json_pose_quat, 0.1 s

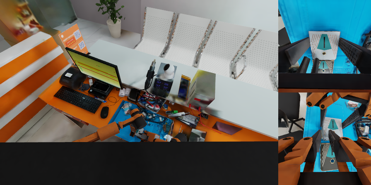R 282 -8 45, 37 47 -80, 90 -40 18, 18. L 330 22 17, 0 0 -100, 91 -42 0, 70. Base. Camera 58 0 939, 56 0 -83, 0 -100 0
{"right": {"position": [0.282, -0.008, 0.045], "rotation": [0.094, -0.781, -0.538, -0.302], "gripper": 0.018}, "left": {"position": [0.330, 0.022, 0.017], "rotation": [0.001, 0.842, 0.540, -0.001], "gripper": 0.070}, "base": [0.000, 0.000, 0.000]}

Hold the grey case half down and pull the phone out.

{"right": {"position": [0.278, 0.005, 0.046], "rotation": [0.087, -0.754, -0.539, -0.365], "gripper": 0.000}, "left": {"rotation": [0.000, 0.841, 0.540, 0.000], "gripper": 0.063}, "base": [0.000, 0.000, -0.001]}
